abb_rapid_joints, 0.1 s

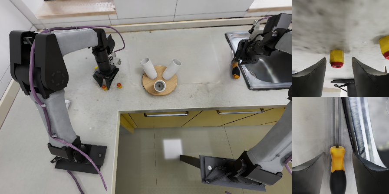R joints -12 131 103 -29 -3 -5, 528 -421 34, 54 -7 -84, -12 -99 0, 45. L joints -6 129 97 -72 -2 8, 332 283 23, -23 7 -97, -26 -96 0, 44. Camera 47 9 555, 40 8 -91, 10 -99 -5
T_ROB_R: MoveAbsJ [-12.5,130.6,103.0,-29.5,-3.1,-5.0], vmax, fine, tool0;
T_ROB_R: g_MoveTo 44.9;
T_ROB_L: MoveAbsJ [-6.3,128.6,96.6,-71.8,-2.4,8.4], vmax, fine, tool0;
T_ROB_L: g_MoveTo 43.9;

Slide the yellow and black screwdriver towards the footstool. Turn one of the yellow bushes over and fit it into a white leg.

T_ROB_R: MoveAbsJ [-12.2,131.3,101.2,-29.5,-3.4,-5.0], vmax, fine, tool0;
T_ROB_R: g_MoveTo 44.2;
T_ROB_L: MoveAbsJ [-5.9,128.8,94.3,-70.4,-2.4,9.3], vmax, fine, tool0;
T_ROB_L: g_MoveTo 43.7;
